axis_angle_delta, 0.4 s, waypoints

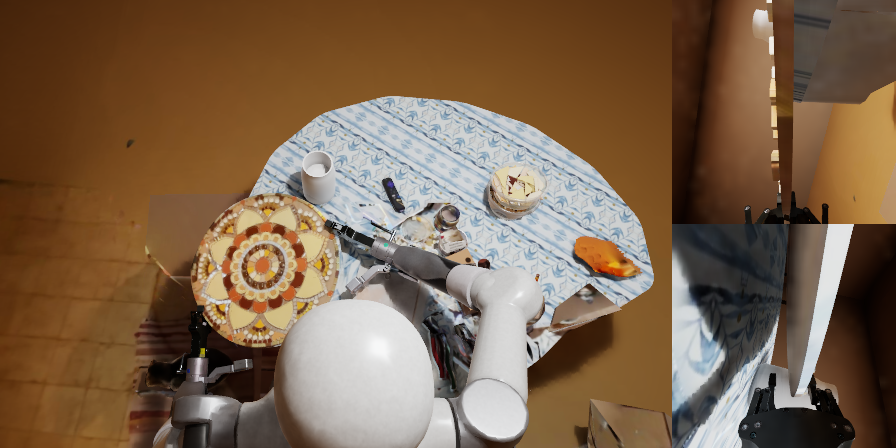R 533 12 72, 50 86 -15, -10 22 97, 39. L 328 394 -36, 99 -2 10, 9 -23 -97, 6. Camera 12 22 1320, 39 -2 -92, -3 -100 1

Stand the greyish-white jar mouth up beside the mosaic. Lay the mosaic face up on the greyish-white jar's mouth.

right position: 0.1 1.0 0.0; rotation: -0.97 0.25 -0.07 0.6; gripper: 4.0
left position: 0.0 0.0 0.0; gripper: 0.0
